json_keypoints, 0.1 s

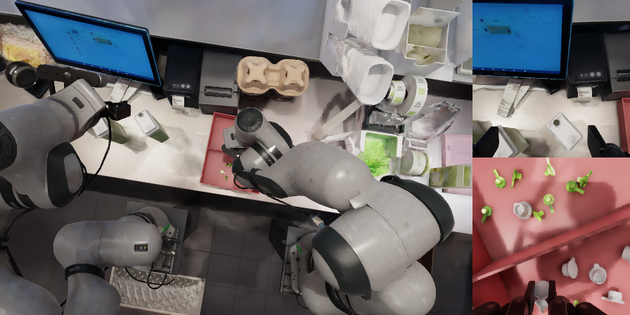R 351 -23 34, -3 -9 -100, 43 90 -9, 17. L 348 366 395, 46 2 -89, 0 -100 -3, 89. Camera 183 15 1104, 11 2 -99, 16 -99 0
{"right": {"points": [354.6, -13.1, 153.1, 342.8, -40.1, 35.3, 358.9, -6.6, 31.9]}, "left": {"points": [292.6, 363.4, 501.5, 347.7, 311.7, 393.7, 348.2, 420.5, 396.6]}}

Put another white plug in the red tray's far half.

{"right": {"points": [357.3, -13.9, 144.2, 349.4, -32.1, 25.5, 357.5, -13.8, 23.8]}, "left": {"points": [292.6, 363.5, 501.5, 347.8, 311.6, 393.6, 348.2, 420.5, 396.6]}}
